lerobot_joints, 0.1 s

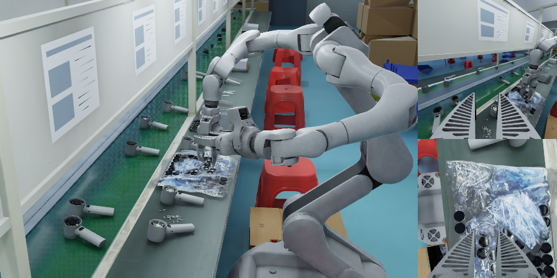R joints 32 -43 -100 -117 48 -72 27, 433 -98 67, 5 8 -100, 99 -10 4, 46. L joints 128 53 -65 -105 -67 -7 -63, 368 394 359, 68 -70 -22, -71 -70 0, 46. Camera 157 1777 865, 13 -93 -34, -99 -14 0
{"right_j1.pos": 32.2, "right_j2.pos": -43.2, "right_j3.pos": -99.7, "right_j4.pos": -116.9, "right_j5.pos": 48.4, "right_j6.pos": -72.0, "right_j7.pos": 26.6, "right_grip.pos": 38, "left_j1.pos": 127.6, "left_j2.pos": 53.0, "left_j3.pos": -65.4, "left_j4.pos": -104.8, "left_j5.pos": -67.4, "left_j6.pos": -6.9, "left_j7.pos": -63.4, "left_grip.pos": 38}

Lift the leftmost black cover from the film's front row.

{"right_j1.pos": 33.9, "right_j2.pos": -42.2, "right_j3.pos": -101.9, "right_j4.pos": -116.3, "right_j5.pos": 46.8, "right_j6.pos": -72.0, "right_j7.pos": 28.2, "right_grip.pos": 38, "left_j1.pos": 127.6, "left_j2.pos": 53.0, "left_j3.pos": -65.4, "left_j4.pos": -104.8, "left_j5.pos": -67.4, "left_j6.pos": -6.9, "left_j7.pos": -63.4, "left_grip.pos": 38}
